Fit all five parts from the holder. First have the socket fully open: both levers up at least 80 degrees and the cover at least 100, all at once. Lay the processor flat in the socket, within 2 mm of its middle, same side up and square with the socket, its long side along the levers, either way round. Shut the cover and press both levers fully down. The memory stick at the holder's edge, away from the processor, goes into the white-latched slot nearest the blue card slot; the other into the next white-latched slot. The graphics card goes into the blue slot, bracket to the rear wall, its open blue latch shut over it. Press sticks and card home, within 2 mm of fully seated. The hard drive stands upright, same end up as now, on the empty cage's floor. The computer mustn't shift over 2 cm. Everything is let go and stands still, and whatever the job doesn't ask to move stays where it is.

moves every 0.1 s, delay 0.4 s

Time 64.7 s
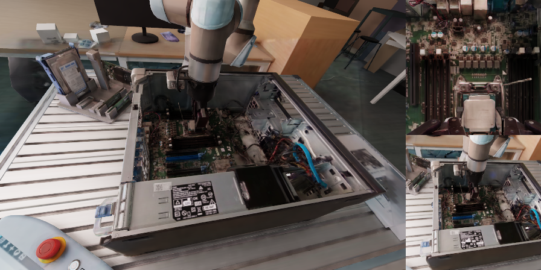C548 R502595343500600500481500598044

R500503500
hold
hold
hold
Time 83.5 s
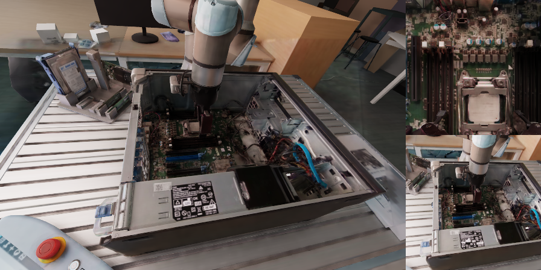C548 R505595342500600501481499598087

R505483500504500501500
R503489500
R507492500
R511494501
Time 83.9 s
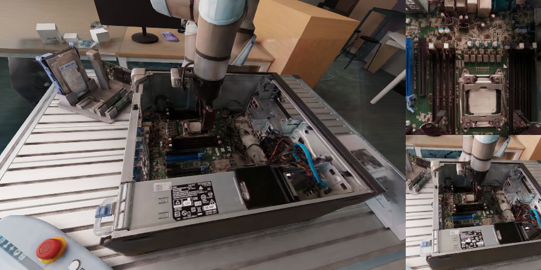C548 R506589342499600506481494598087

R516492502
R511495501
R511497501
R512499502
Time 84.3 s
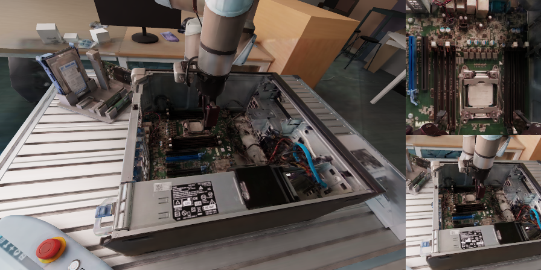C548 R508586342498600508481491598087

R516498503
R517498503
R511499502
R511499502
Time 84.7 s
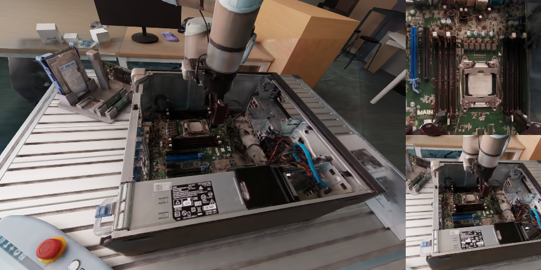C548 R512585343498600508481492598087

R512499502
R511499502
R508499504
R506500505
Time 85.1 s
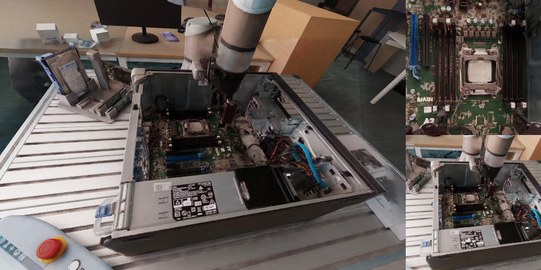C548 R517585344498600508481492598087

R506500509
R503501509
R499500508
R497500506
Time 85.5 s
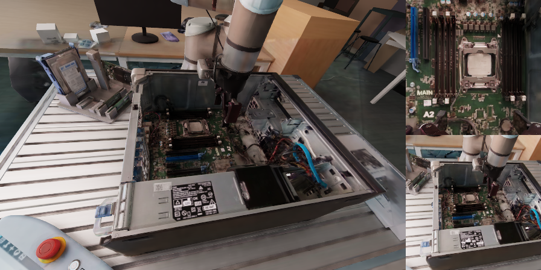C548 R520585345498600508481492598087

R494499503
R493499501
R489499499
R486499498
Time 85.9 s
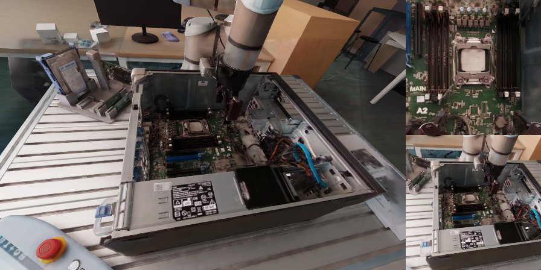C548 R520585348498600508481492598087

R484499497
R488499498
R489500498
R487502497
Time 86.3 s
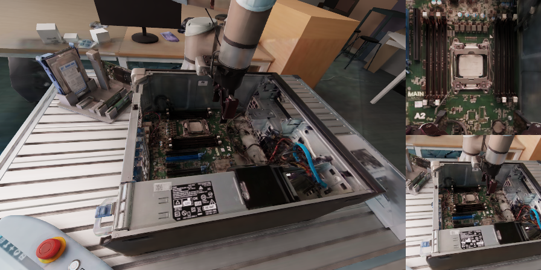C548 R518585349498600508481492598087

R484503497
R486503497
R488505498
R488508497
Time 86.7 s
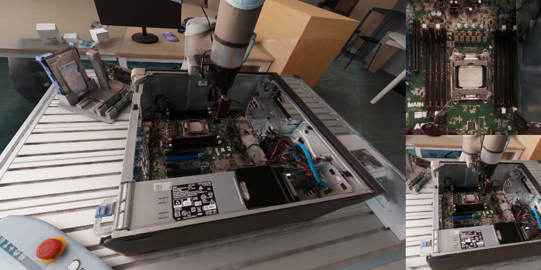C548 R513585348498600508481492598087

R488509498
R489508498
R491508498
R493509498
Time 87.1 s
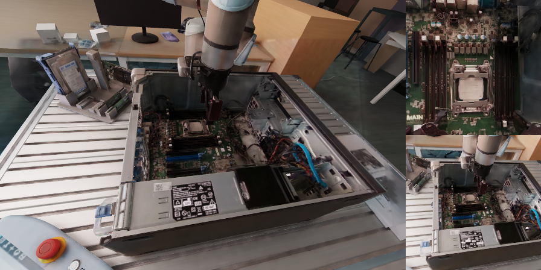C548 R508586347498600508481492598087

R494508499
R495508499
R495507499
R496507499
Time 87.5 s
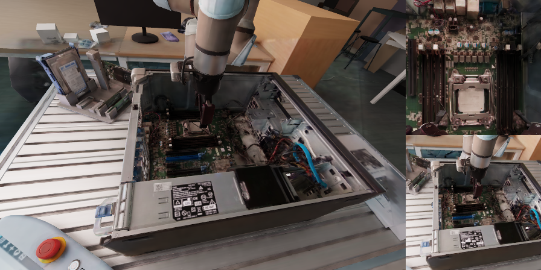C548 R504589346498600508481492598087

R497505500
R498504500
R498504500
R498505499
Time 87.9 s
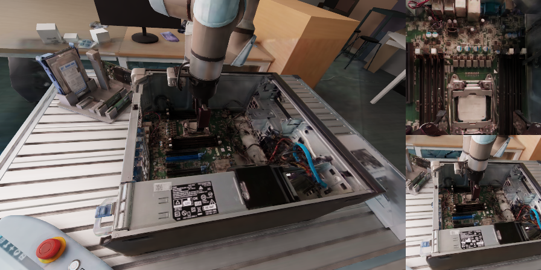C548 R502593346498600508481492598087

R498505499
R499504499
R499503500
R499503500
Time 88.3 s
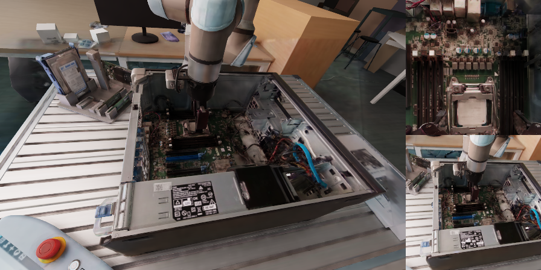C548 R501594346498600508481492598087

R499503500
R499503500
R499502500
R499502500
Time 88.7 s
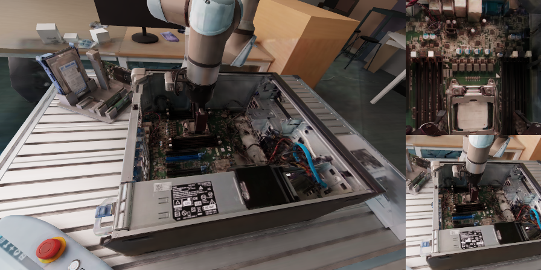C548 R501596345498600508481492598087

R499502500
R500503500
R500503500
R500502500
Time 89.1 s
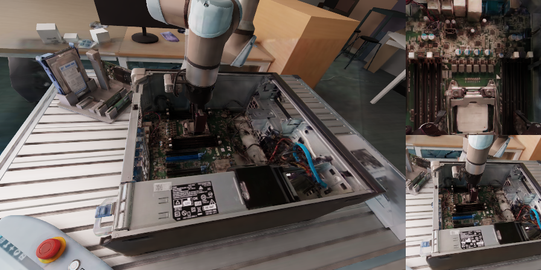C548 R500596345498600508481492598087

R500502500
R500502500
R500503500
hold
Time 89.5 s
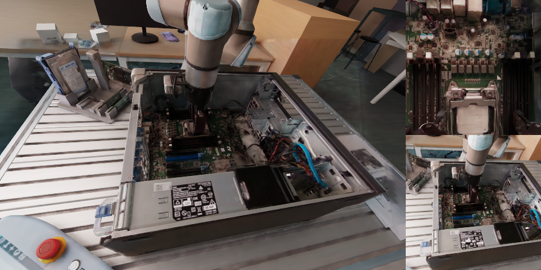C548 R500597345498600508481492598087

hold
hold
hold
hold
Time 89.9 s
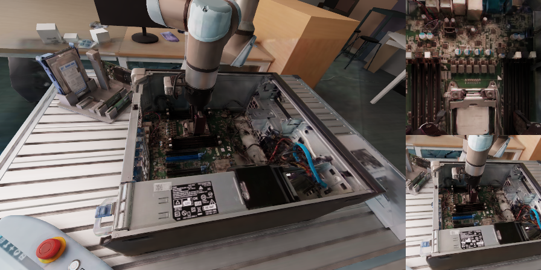C548 R500598345498600508481492598087

hold
R500494499
R500488499
R500487498
R500492497
R500495496
R500494495498500500500
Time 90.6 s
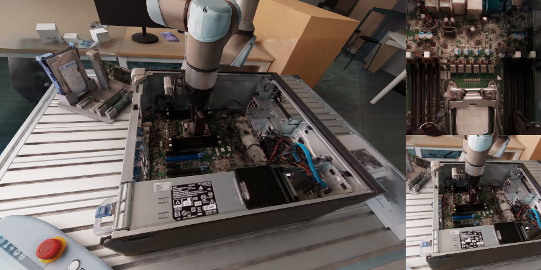C548 R500597345498600508481492598087

R500492495498500499460
R501491494497500499460
R501489492497500499460
R501488491496500500460
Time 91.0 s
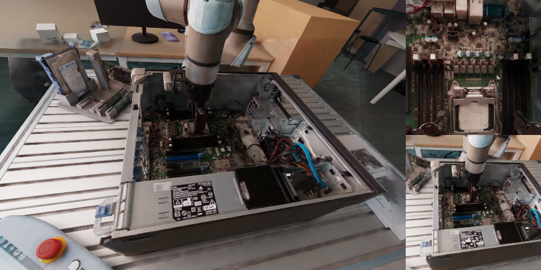C548 R500594344498600508481492598087

R501486489496500499465
R501486490496500499475
R501488491497500499490
R500493495
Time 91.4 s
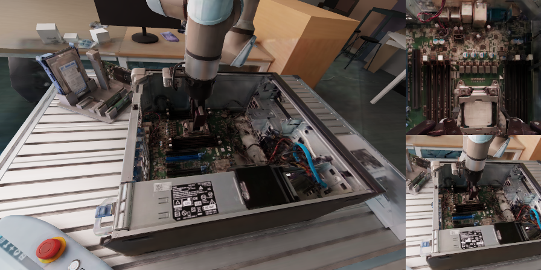C548 R500591342499600504481496598044

R500498498
hold
hold
R498496498
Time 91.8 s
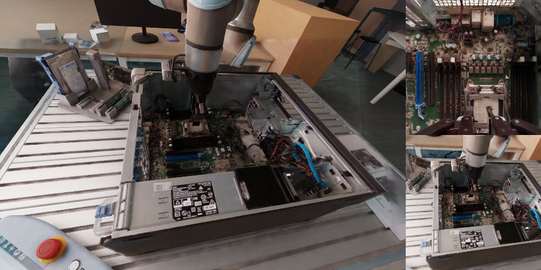C548 R501587339500600500481500598018

R490488493500497500500
R479474485500494501500
R468460480500490501500
R459447478500488502500
R452437481500486501500
R449429485501485502500
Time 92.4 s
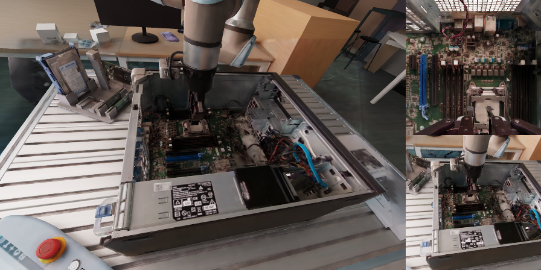C548 R497583337500600500478500598018

R448422492501484501500
R451419499501483502500
R455419507501484501500
R461423513501485501500
